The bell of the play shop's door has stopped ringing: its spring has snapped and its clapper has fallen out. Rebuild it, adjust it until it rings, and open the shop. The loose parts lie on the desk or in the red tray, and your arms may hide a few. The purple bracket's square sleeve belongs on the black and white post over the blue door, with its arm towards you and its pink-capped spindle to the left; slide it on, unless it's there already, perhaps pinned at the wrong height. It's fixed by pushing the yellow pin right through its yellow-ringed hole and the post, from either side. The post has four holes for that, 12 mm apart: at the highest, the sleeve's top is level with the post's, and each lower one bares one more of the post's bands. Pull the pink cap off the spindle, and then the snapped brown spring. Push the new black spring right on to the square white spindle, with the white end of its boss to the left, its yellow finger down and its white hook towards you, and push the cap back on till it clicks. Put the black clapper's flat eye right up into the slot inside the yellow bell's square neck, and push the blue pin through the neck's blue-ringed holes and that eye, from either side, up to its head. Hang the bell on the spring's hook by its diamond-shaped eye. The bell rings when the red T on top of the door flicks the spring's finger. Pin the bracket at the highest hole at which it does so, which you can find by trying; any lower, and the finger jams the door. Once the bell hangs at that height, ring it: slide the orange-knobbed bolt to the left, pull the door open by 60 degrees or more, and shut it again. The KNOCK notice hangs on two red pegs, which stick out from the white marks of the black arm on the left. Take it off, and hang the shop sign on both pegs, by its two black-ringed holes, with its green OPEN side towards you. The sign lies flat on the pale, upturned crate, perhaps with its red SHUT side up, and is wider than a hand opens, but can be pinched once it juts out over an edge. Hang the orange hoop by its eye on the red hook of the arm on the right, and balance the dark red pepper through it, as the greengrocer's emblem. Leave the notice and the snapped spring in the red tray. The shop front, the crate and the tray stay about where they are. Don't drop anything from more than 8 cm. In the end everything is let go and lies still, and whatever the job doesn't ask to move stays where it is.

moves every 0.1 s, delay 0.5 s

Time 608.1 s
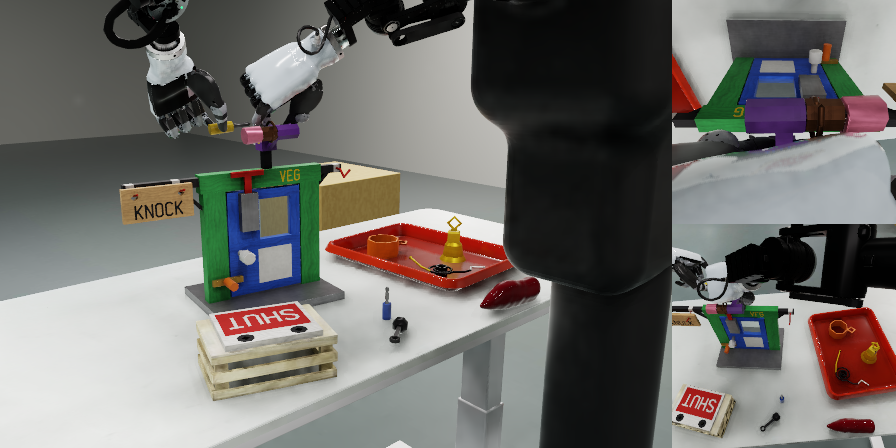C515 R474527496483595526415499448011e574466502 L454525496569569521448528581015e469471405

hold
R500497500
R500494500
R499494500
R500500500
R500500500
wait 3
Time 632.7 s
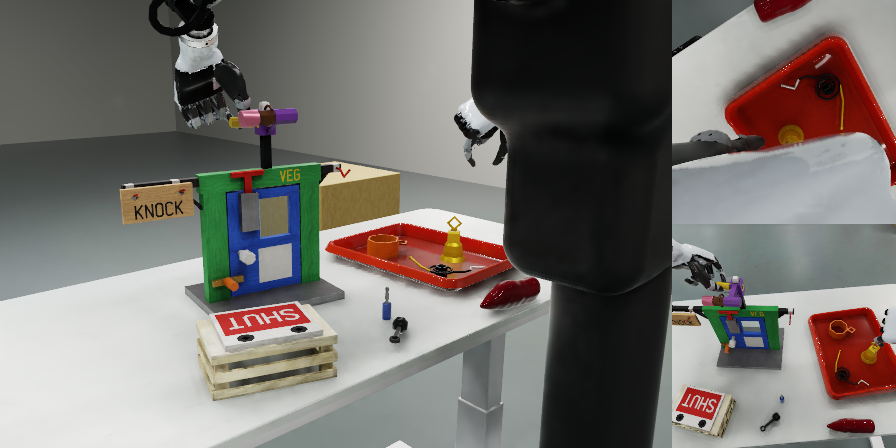C515 R566545530501600501401501483034e651463510 L462523498563576515446529579014e470466406

L503499498501493500490
L501499499499499502490
L501498501498501503490
L503498503498503504490
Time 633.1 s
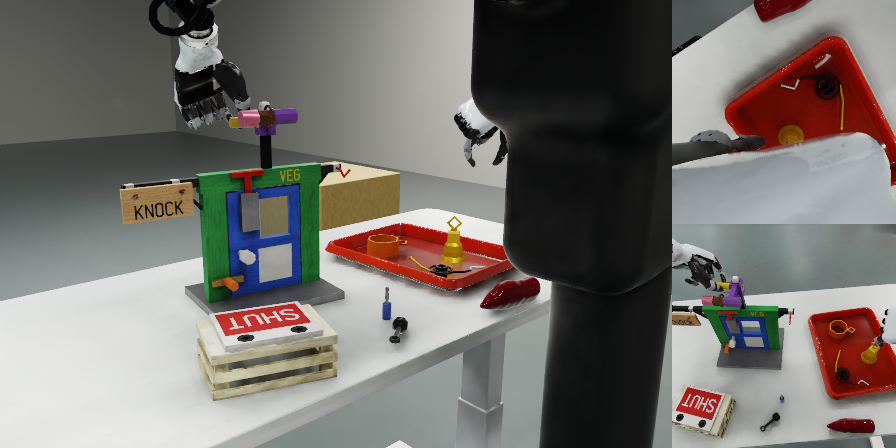C515 R566545530501600501401501483034e651463510 L462523498563576516445529578014e470466406

L502499503498505503490e505491509
L501499503499505502490e505492508
L500498503500505501490
L501499504501505499490
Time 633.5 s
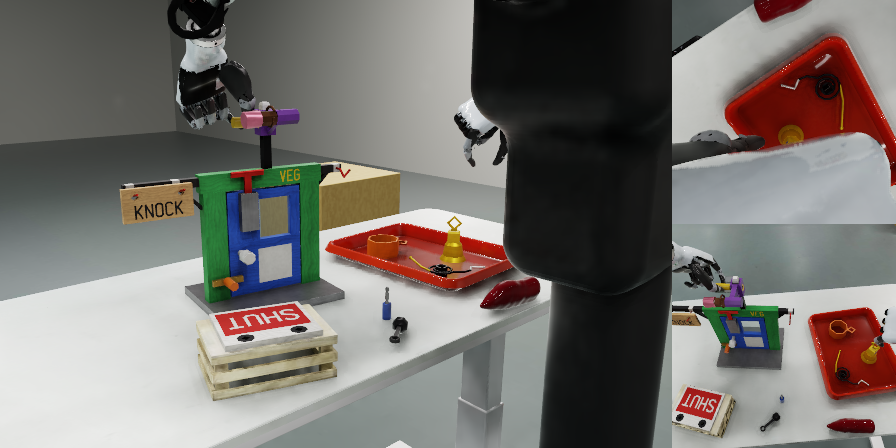C515 R566545530501600501401501483034e651463510 L463523498561577521438529573014e470465405

L501500504501505497490
L501501503502504496490
L501502501503502496490
L502502500503500496490
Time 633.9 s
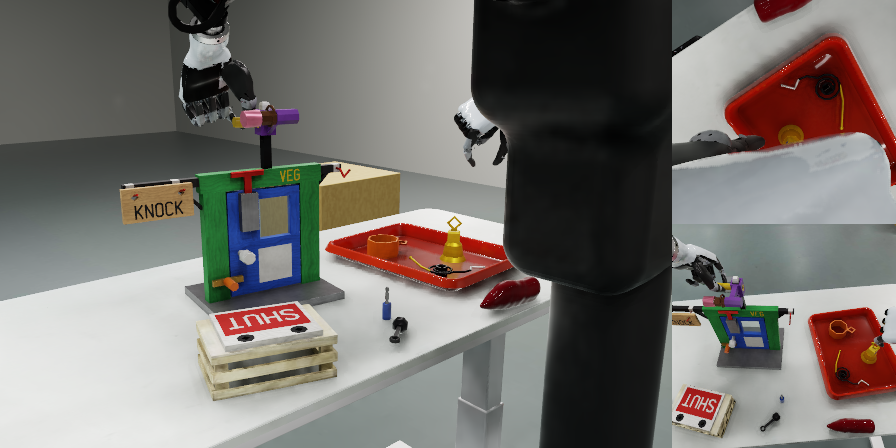C515 R566545530501600501401501483034e651463510 L463523499559579516441528576014e471463407

L502502499503499495490
L503501498503497495490
L503501498502496496490
L502501498500495498490
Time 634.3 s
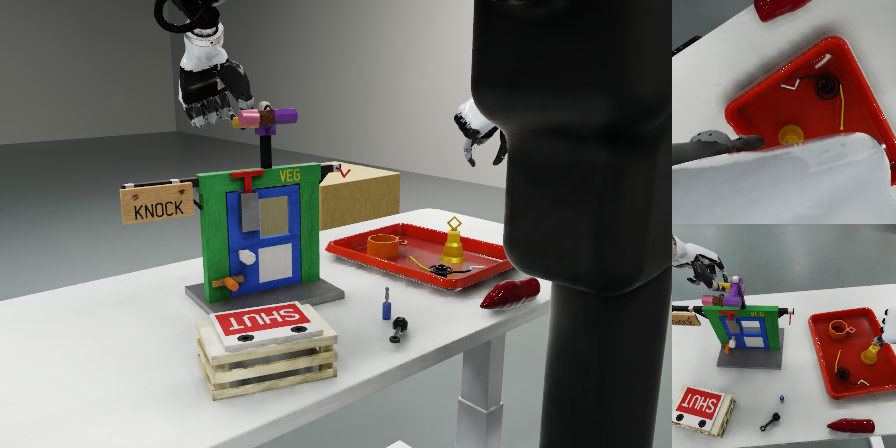C515 R566545530501600501401501483034e651463510 L463523499562577513447529580013e471464408

L504501499499495500490
L504500498499495502490
L503500498499496502490
L503499499498498502490
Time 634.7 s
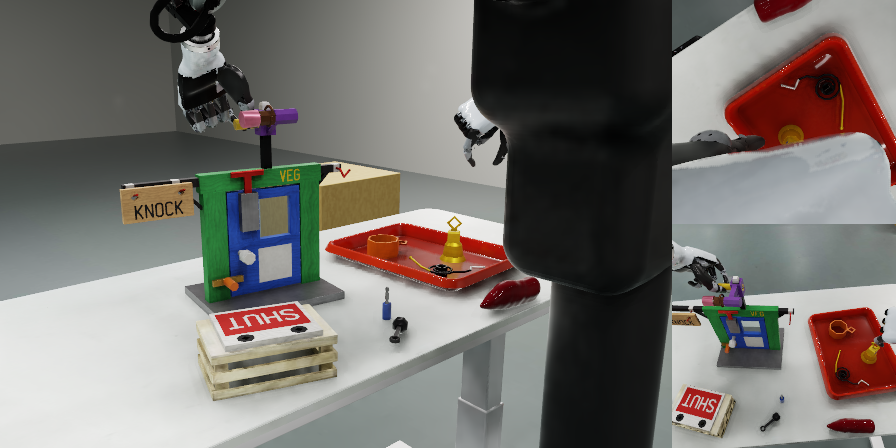C515 R566545530501600501401501483034e651463510 L464524499566573518446529579013e470465406

L502498500497499503490
L502499502498503503490
L503500504499507501490
L503500503500505500490
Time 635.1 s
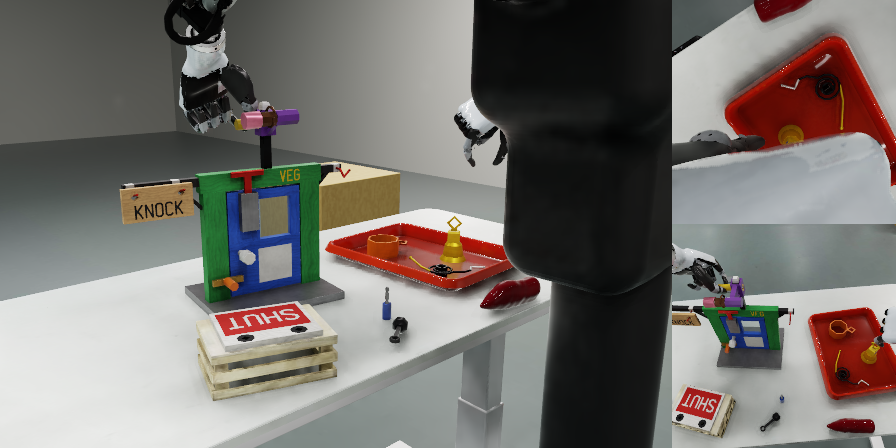C515 R566545530501600501401501483034e651463510 L464524499564574523439529574013e470464404

L504500502
L504500502
L503500501
L500500500500500500490
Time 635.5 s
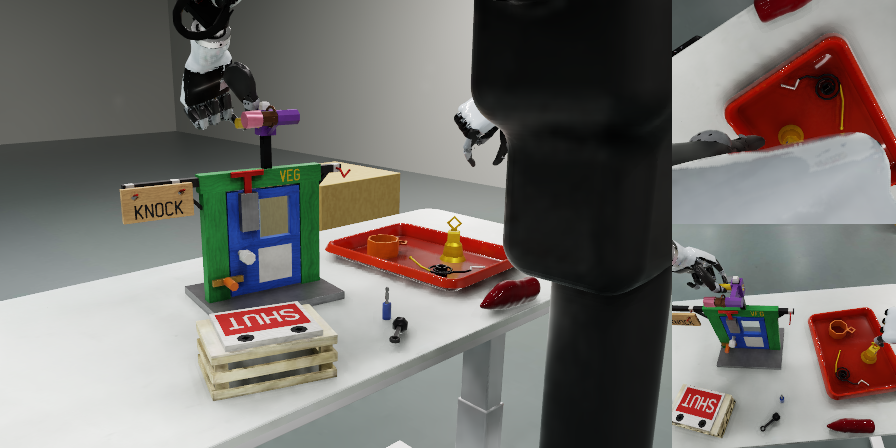C515 R566545530501600501401501483034e651463510 L464523499561577521439529574013e470463405

hold
hold
hold
hold
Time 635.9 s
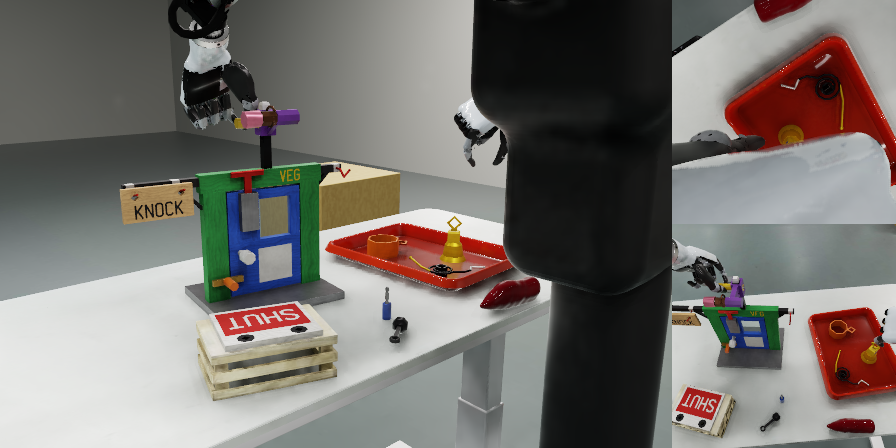C515 R566545530501600501401501483034e651463510 L464523499561577519440529575013e471463406

hold
hold
hold
L500500500500500500521
L500500500500500500521
L500500500500500500514
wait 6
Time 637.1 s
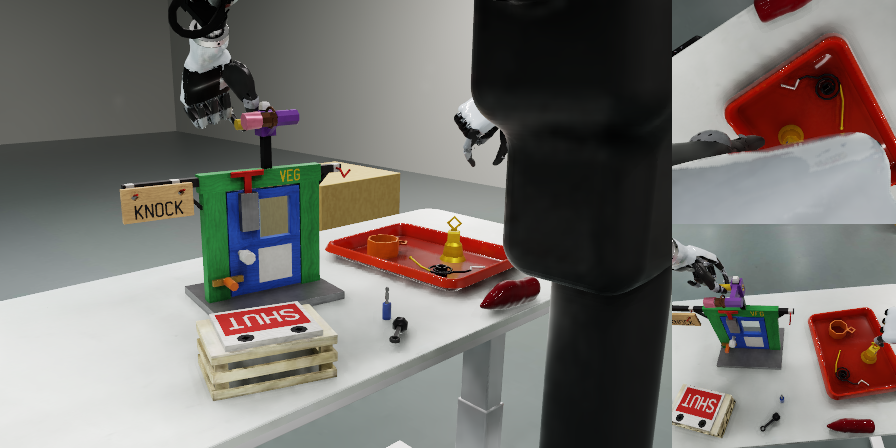C515 R566545530501600501401501483034e651463510 L464523499561577520440528575025e471463406

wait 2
L498491502
L496483504
L492471503504500504500
L489466500507501507500
L492464482511503512509
L497465467515506515509
L502486457512506512510
L504506456507504508508
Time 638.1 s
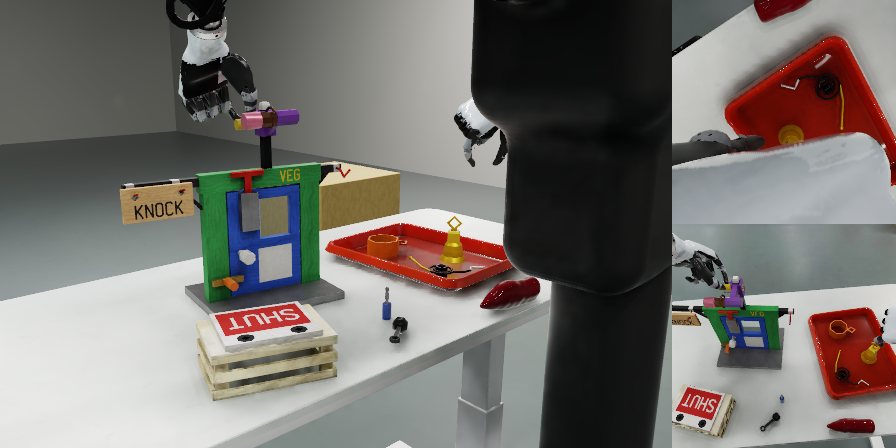C515 R566545530501600501401501483034e651463510 L463519499561577519441528575025e471462405

L503517467504503505505
L500516481504501504500
L499510491
L500504496
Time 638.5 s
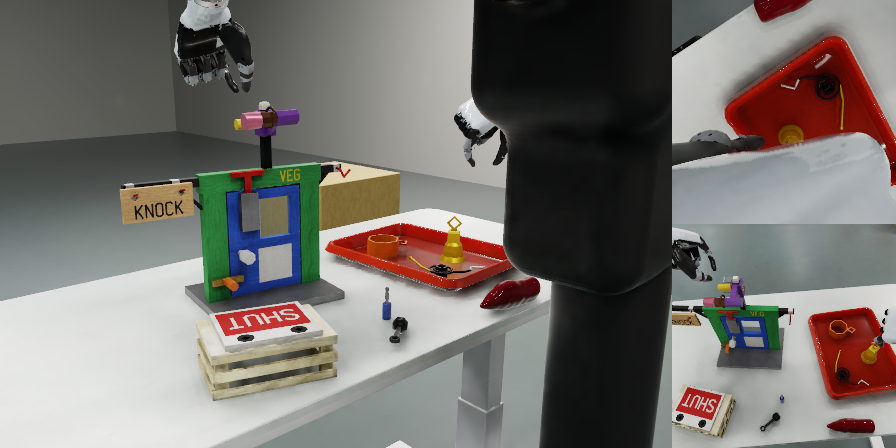C515 R566545530501600501401501483034e651463510 L463507492549583527443506582032e469457391

hold
hold
hold
hold
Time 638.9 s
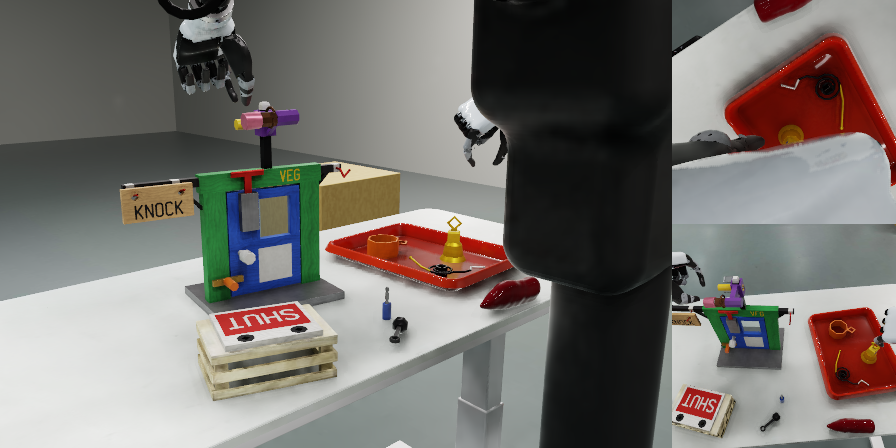C515 R566545530501600501401501483034e651463510 L465512481543585531447496585036e468458378

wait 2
L501503501
L503505502
L504507502
L504507502
L504507502
L504506502
L504505502
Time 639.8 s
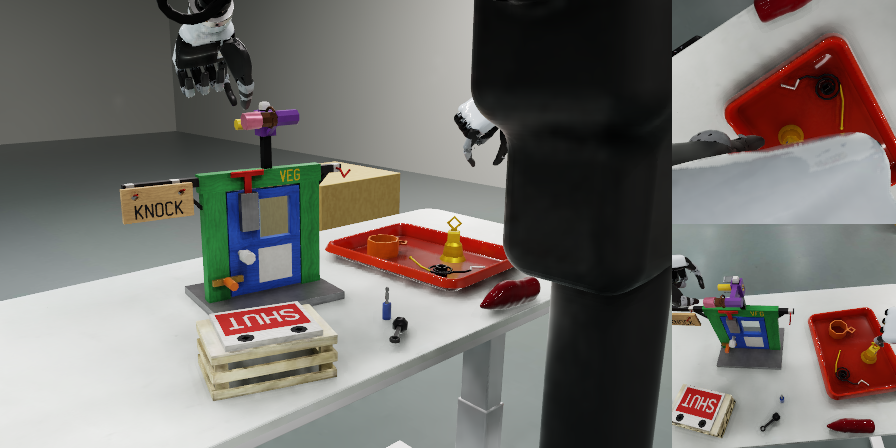C515 R566545530501600501401501483034e651463510 L465513480543585532446495584036e468458377

L503505502
L503505501
L503505501
L503504501
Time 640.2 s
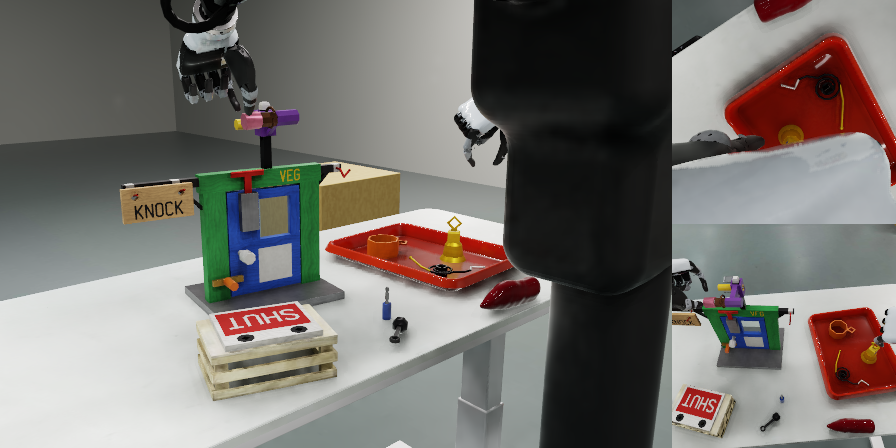C515 R566545530501600501401501483034e651463510 L466515481543585532446495584036e468459378

L502503501
L502503501
L502504501
L503504501
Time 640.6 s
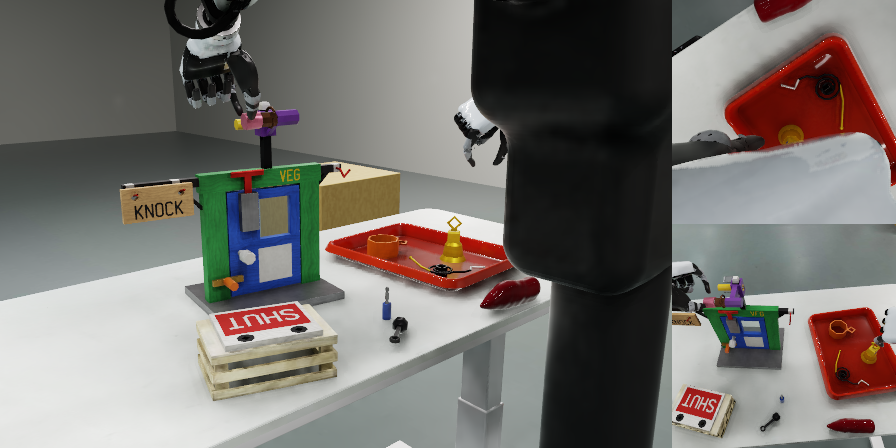C515 R566545530501600501401501483034e651463510 L466517482543585532446495584036e467460379

L503504502
L503504502
L502505501
L502504501
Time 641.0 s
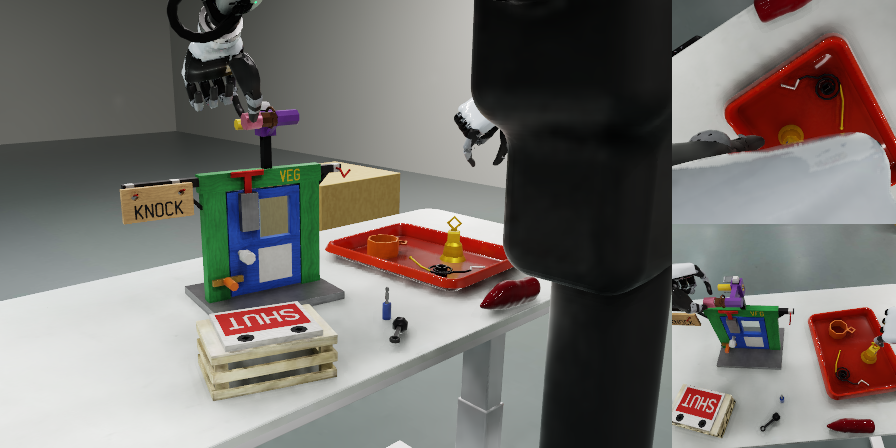C515 R566545530501600501401501483034e651463510 L467518482543585532446495584036e467460380

L502503501500501500460
L501501501500501500460
L501500500500500500481
L501500500500500500481
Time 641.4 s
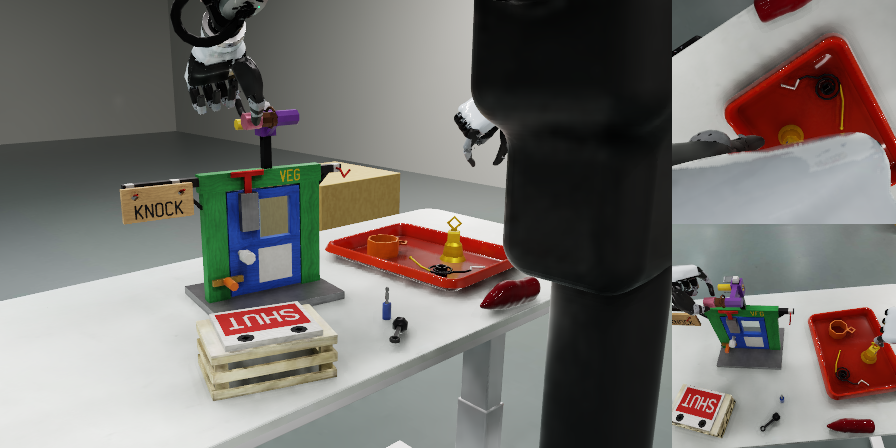C515 R566545530501600501401501483034e651463510 L468519483543585532446496584036e467460381

L501500501500500500481
hold
hold
hold
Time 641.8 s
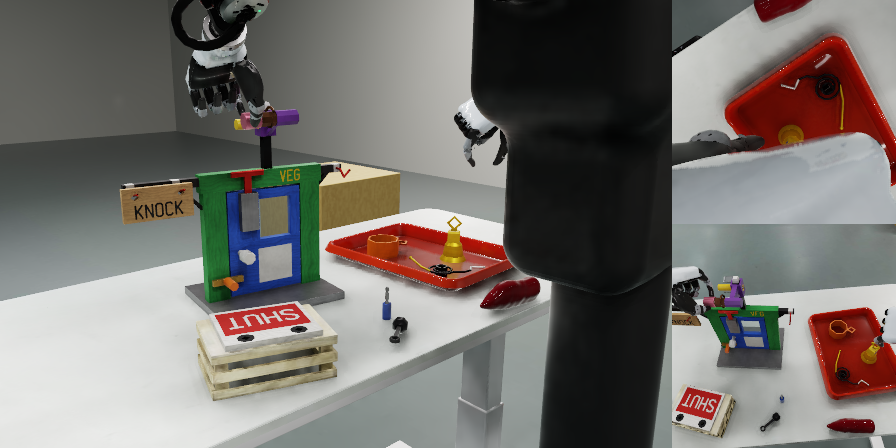C515 R566545530501600501401501483034e651463510 L468520483543585531447496584023e467461381

hold
L492500496
L484501491
L479510481498498498490
L478520473496496497490
L495534470495499496490
L508547467493500495490
L526555471493504494490
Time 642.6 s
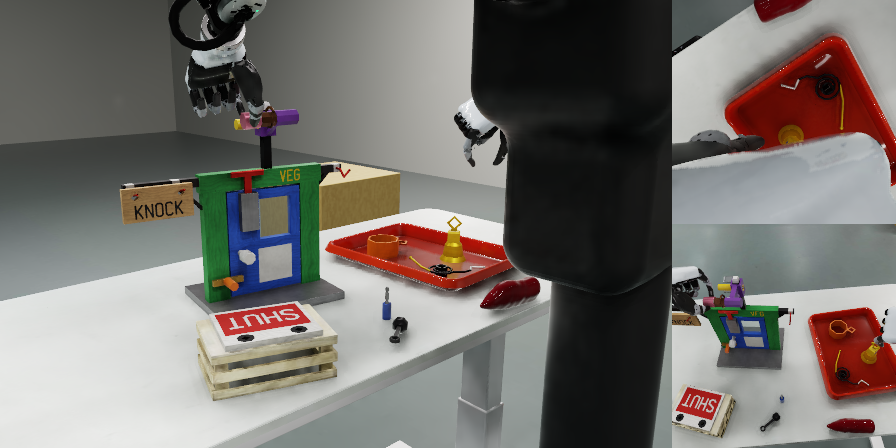C515 R566545530501600501401501483034e651463510 L467520482543584531448495585023e467461380

L536554478494506494490
L545554492495511496490
L548553504496516498490
L548552515498517500490
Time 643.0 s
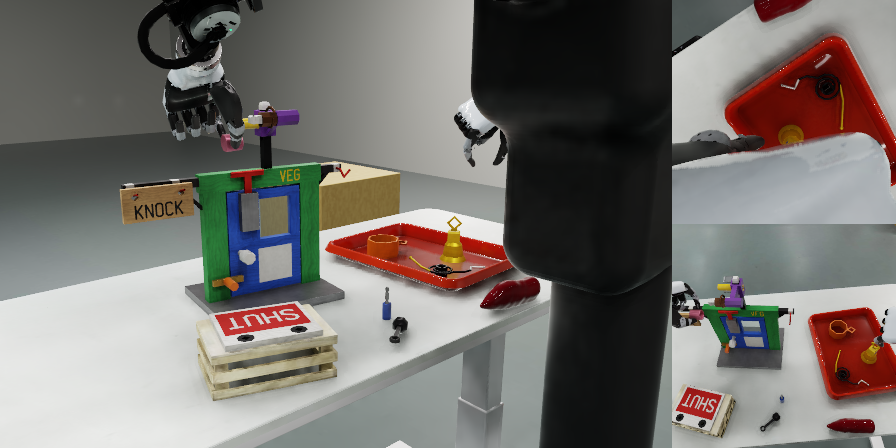C515 R566545530501600501401501483034e651463510 L463530472546584528446502584023e467463375

L547552521501516501490
L546552525503514502490
L544553525504511503490
L533546523505507503490
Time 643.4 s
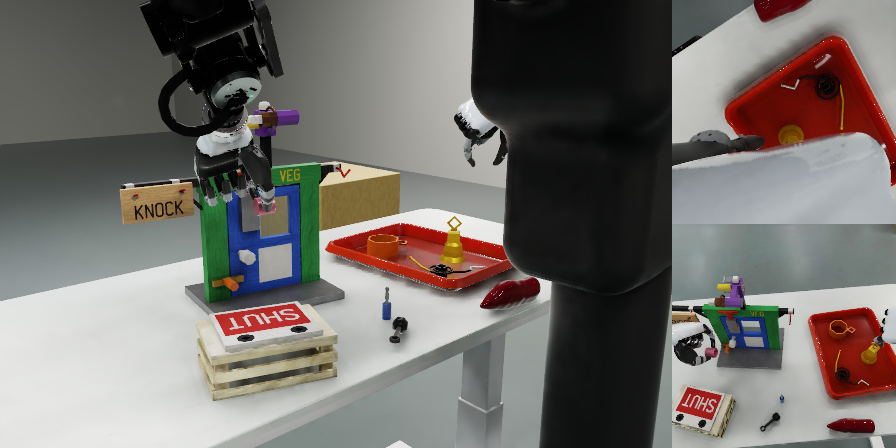C515 R566545530501600501401501483034e651463510 L476551466553583515457511589023e466470379

L524540521504504502490
L513531513502502501490
L510524507501501500490
L504519502
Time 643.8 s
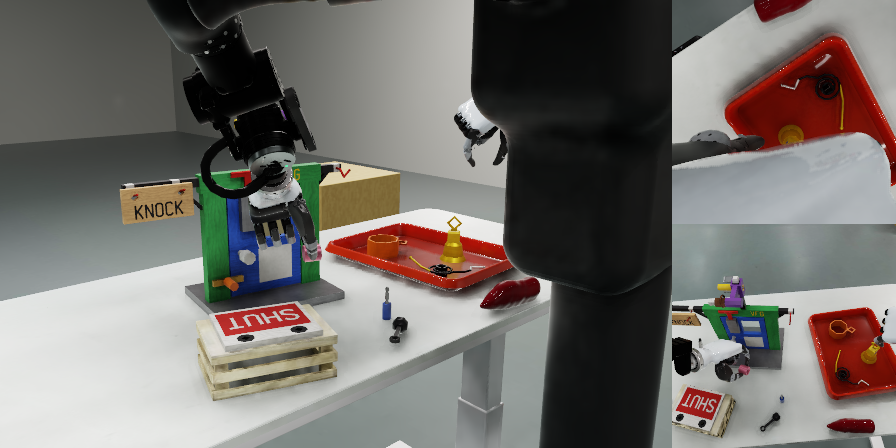C515 R566545530501600501401501483034e651463510 L492571475551585507475507597023e467484395

L503518500
L502517499
L502517500
L502510500
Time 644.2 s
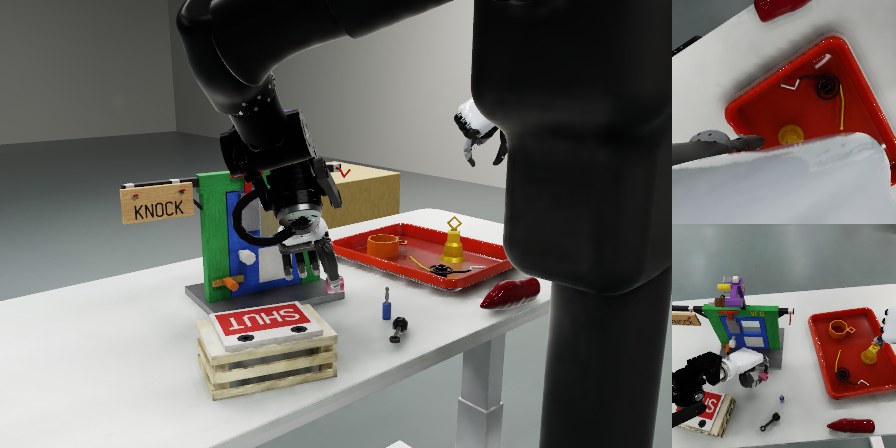C515 R566545530501600501401501483034e651463510 L499585483549587509480501598023e473497405

L502504499
hold
hold
hold
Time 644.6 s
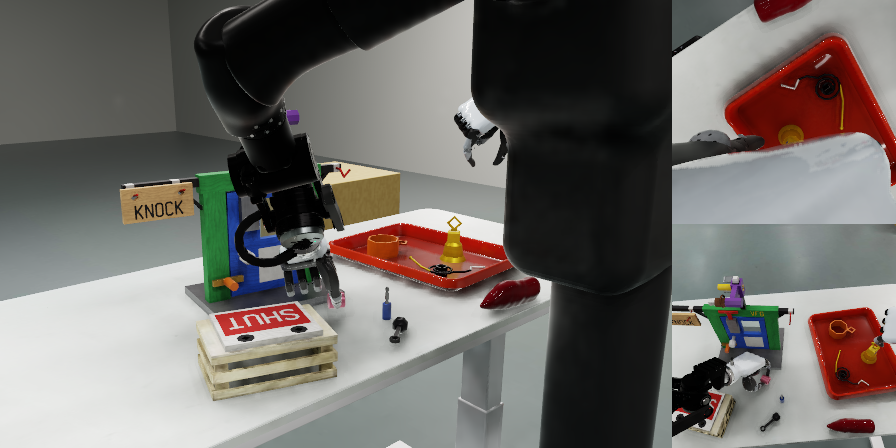C515 R566545530501600501401501483034e651463510 L500592483549587510480501598023e476502406

L501500500500501501523
L500500500500501501523
L500499501500500500517
L500499501500500500505
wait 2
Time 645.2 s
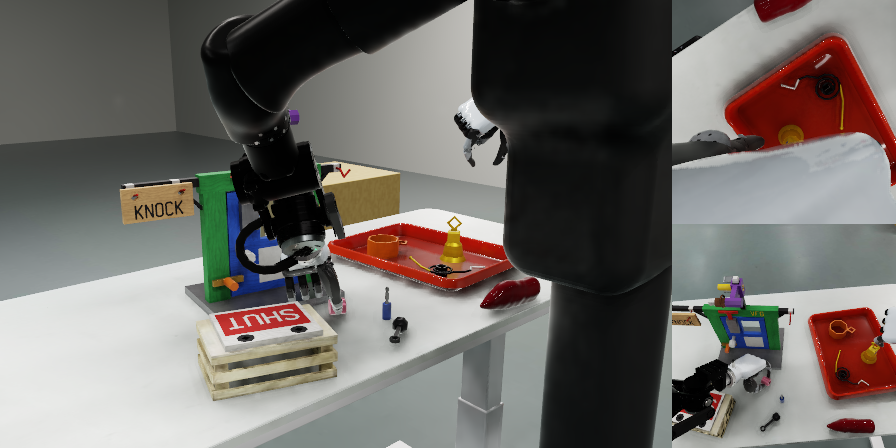C515 R566545530501600501401501483034e651463510 L500594483549587509480501598023e477504407

hold
hold
hold
hold
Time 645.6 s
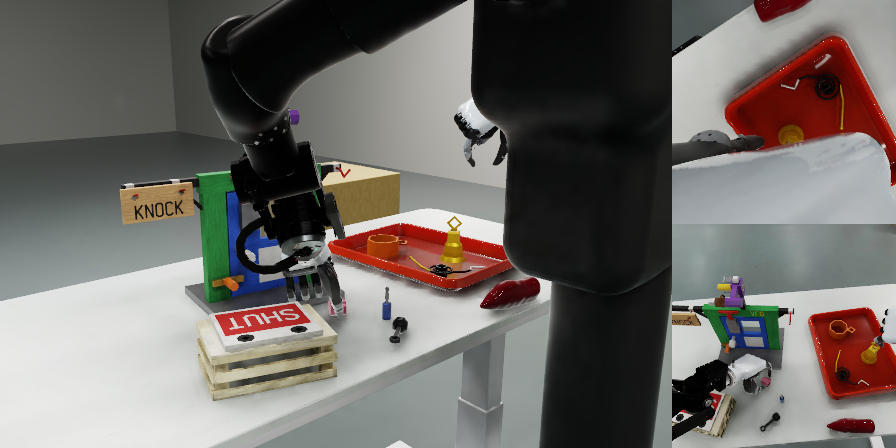C515 R566545530501600501401501483034e651463510 L500594483549587509480501598036e477503406

hold
L496493499
L492485498
L490474496500500499500
L493467494499500497500
L490456487497499494500
L486447481497498491500
L473444478498493492500
L463447477497489493500
L456449478499486495500
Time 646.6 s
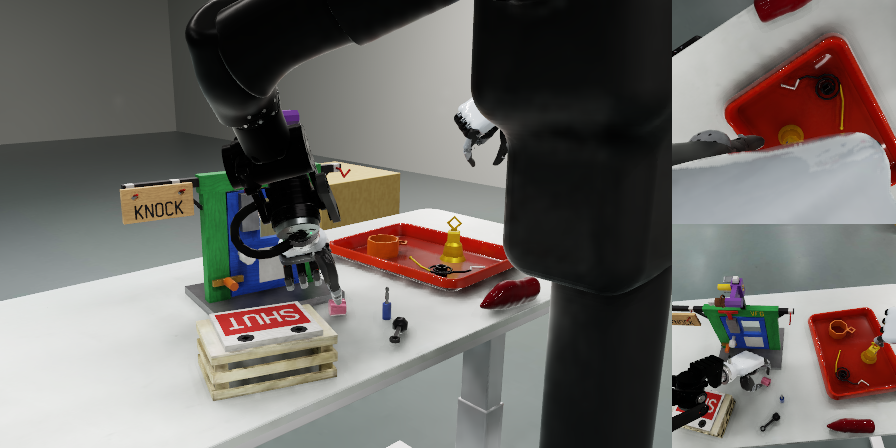C515 R566545530501600501401501483034e651463510 L500587482551586508482502598037e473498404

L453449481501484497500
L451451486502483498500
L449451492504482499500
L451451501506485500500
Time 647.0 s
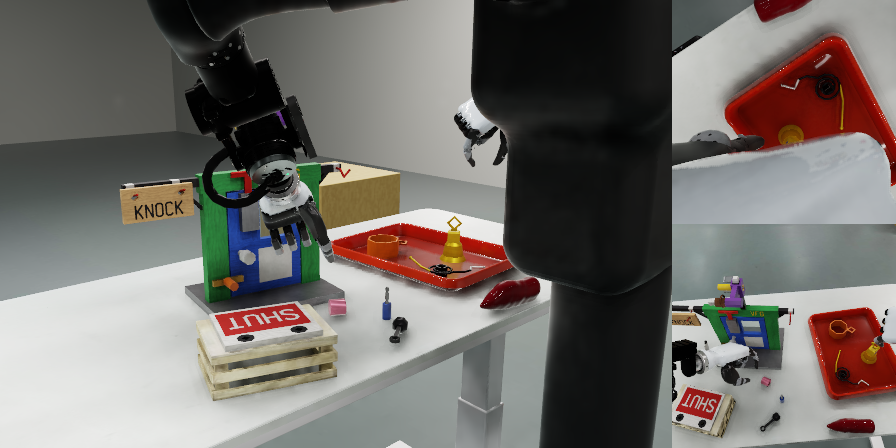C515 R566545530501600501401501483034e651463510 L495567474561579506477510597037e467483393

L454451509506488502500
L465449520508491502500
L475448526509493501500
L495457526508498500500
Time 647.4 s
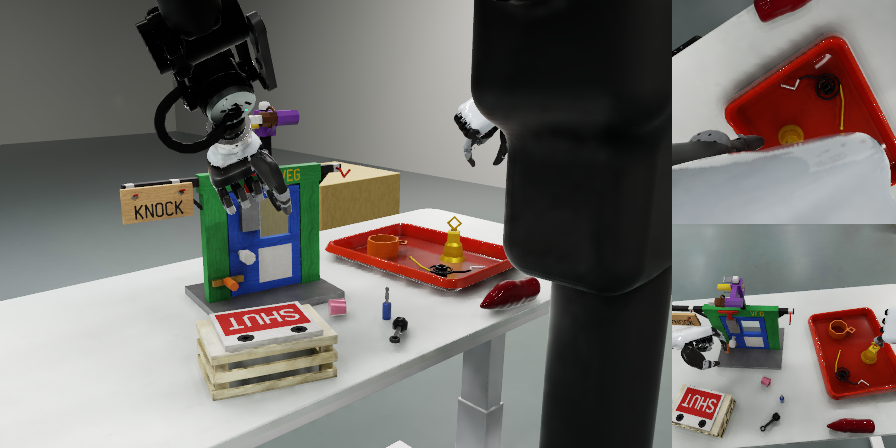C515 R566545530501600501401501483034e651463510 L478547468563575521458511590037e466471378

L511466524506503500500
L518479517503504499500
L515487512502503500500
L508495506
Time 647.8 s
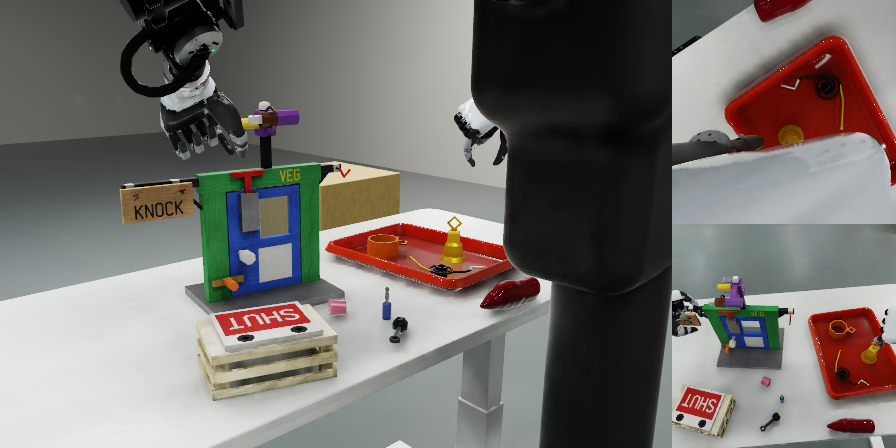C515 R566545530501600501401501483034e651463510 L463527473559572537444503583037e467465372

L503498502
hold
hold
hold
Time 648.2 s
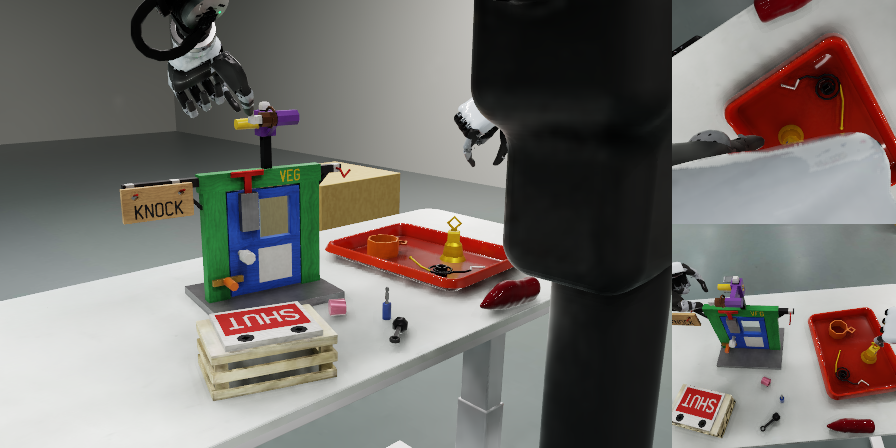C515 R566545530501600501401501483034e651463510 L466515481560569541446497584037e467463374

hold
hold
L501502501
L503504503
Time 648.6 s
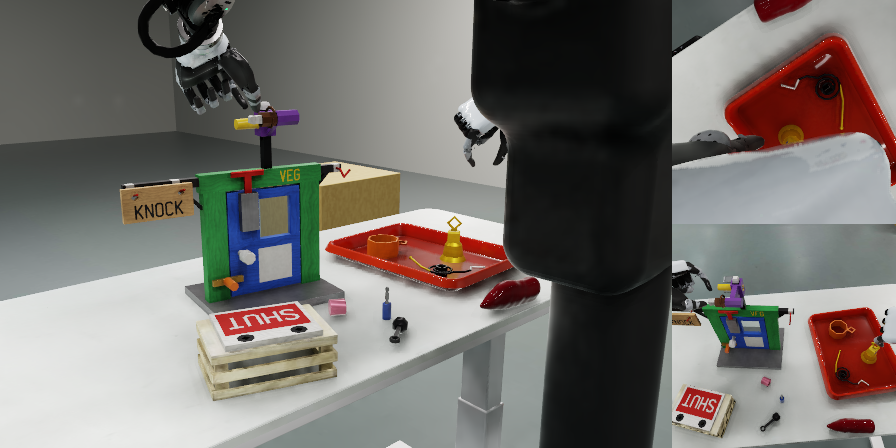C515 R566545530501600501401501483034e651463510 L467514482560569541447497585037e467463375

L505506503
L505507502
L505507502
L505506502
L505506501
L504506501
L503506501
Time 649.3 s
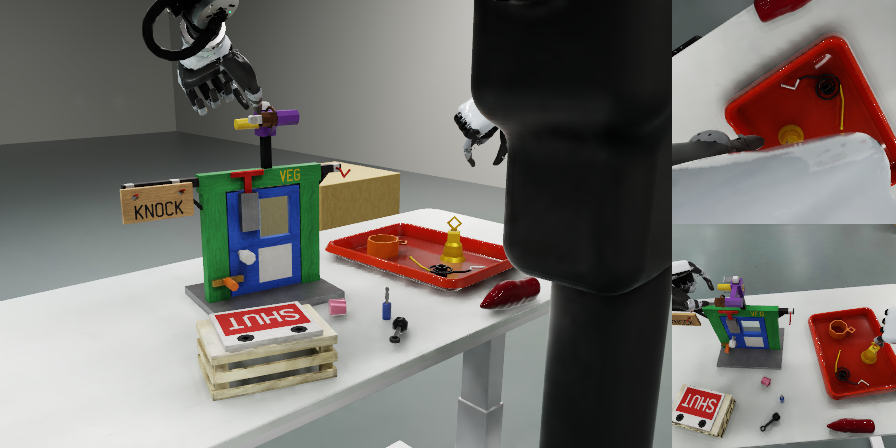C515 R566545530501600501401501483035e651463510 L468515483560568542446496584037e467463376

L503505501
L503505501
L503504501
L503504501
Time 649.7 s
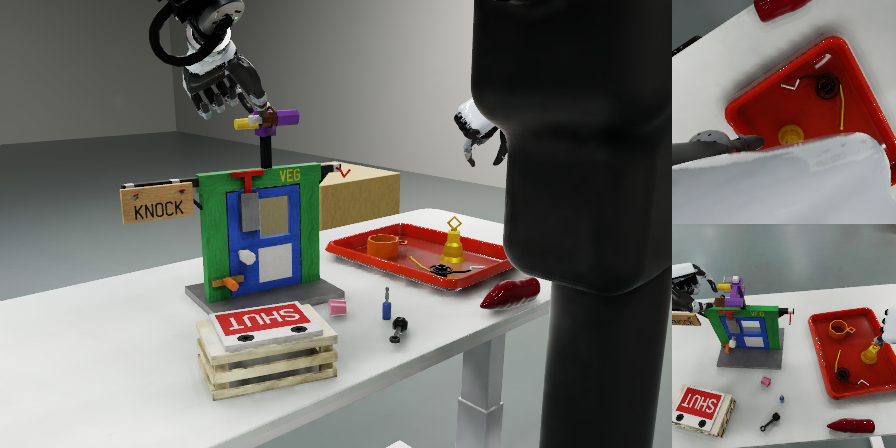C515 R566545530501600501401501483035e651463510 L470516484560568542446496584037e467464377

L503505501
L503505501
L503505500
L504505501
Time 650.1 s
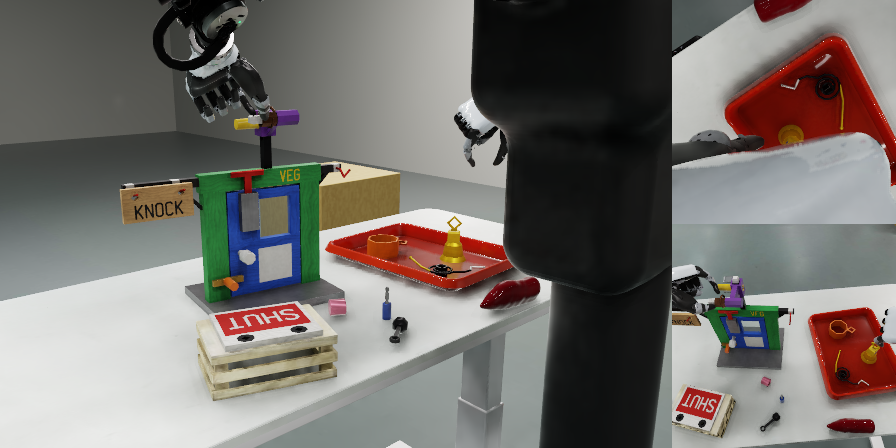C515 R566545530501600501401501483035e651463510 L470517484560568541446496584037e467464378

L504505501
L503505501
L502504500499501500460
L501503499499501500460
